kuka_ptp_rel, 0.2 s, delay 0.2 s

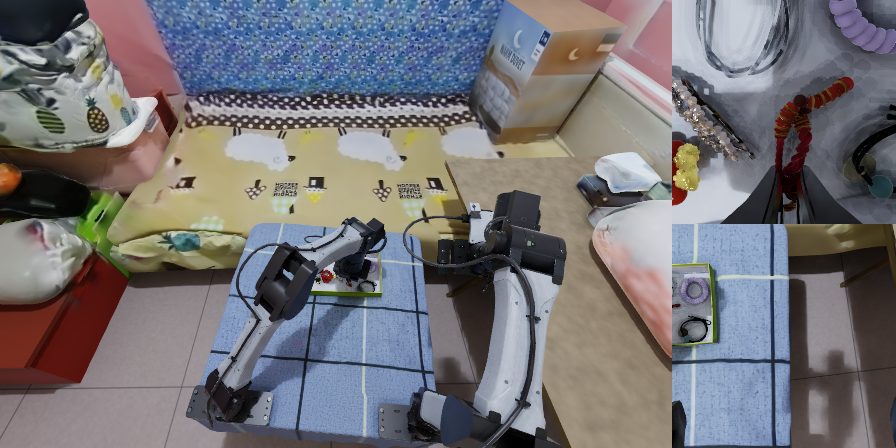R joints -14 76 99 -84 -6 -12, 273 -277 328, 49 -1 -87, 0 -100 1, 98. L joints -37 136 114 -69 -3 -25, 366 -41 35, 1 5 -100, -22 -97 -5, 11. Camera -93 -17 869, 63 3 -78, 8 -100 2

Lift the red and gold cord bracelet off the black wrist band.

L: PTP_REL {A1 -0.02, A2 0.22, A3 0.07, A4 -0.15, A5 0.01, A6 0.09}
L: GRIP(5.2)
